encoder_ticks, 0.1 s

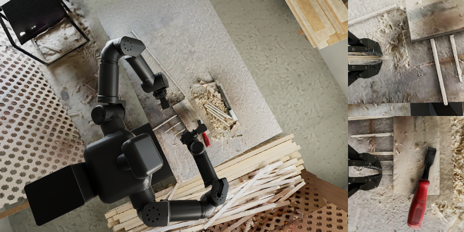R joints -74 -27 108 -104 -149 12 -68, 304 -20 32, 0 1 -100, 13 -99 -1, 10. L joints 59 121 18 -132 38 43 -17, 268 316 44, 0 -1 -100, -100 7 0, 12. Camera 211 -18 1404, 6 13 -99, 91 -42 0
1210,1744,3273,860,356,2180,1272,10,2716,3425,2249,542,2483,2538,1852,12

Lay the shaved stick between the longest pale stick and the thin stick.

1215,1752,3278,875,362,2185,1280,0,2692,3419,2237,529,2480,2542,1843,0
